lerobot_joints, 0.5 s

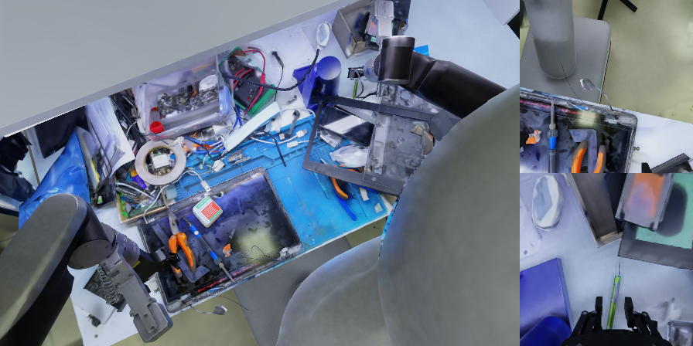R joints 28 49 -38 -99 114 27 -78, 467 -332 38, 40 -22 -89, -48 -88 0, 28. L joints -110 79 131 -118 3 -39 -77, 209 313 98, -31 -7 -95, -24 97 1, 67. Camera 129 123 819, 26 -12 -96, -43 -90 0
{"right_j1.pos": 27.6, "right_j2.pos": 49.2, "right_j3.pos": -38.3, "right_j4.pos": -99.5, "right_j5.pos": 114.4, "right_j6.pos": 26.5, "right_j7.pos": -78.0, "right_grip.pos": 40, "left_j1.pos": -110.2, "left_j2.pos": 79.4, "left_j3.pos": 131.2, "left_j4.pos": -118.3, "left_j5.pos": 3.0, "left_j6.pos": -39.0, "left_j7.pos": -77.2, "left_grip.pos": 97}

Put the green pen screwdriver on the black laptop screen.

{"right_j1.pos": 28.6, "right_j2.pos": 50.0, "right_j3.pos": -43.8, "right_j4.pos": -97.0, "right_j5.pos": 112.9, "right_j6.pos": 23.2, "right_j7.pos": -73.4, "right_grip.pos": 39, "left_j1.pos": -110.2, "left_j2.pos": 79.4, "left_j3.pos": 131.2, "left_j4.pos": -118.3, "left_j5.pos": 3.0, "left_j6.pos": -39.0, "left_j7.pos": -77.2, "left_grip.pos": 98}
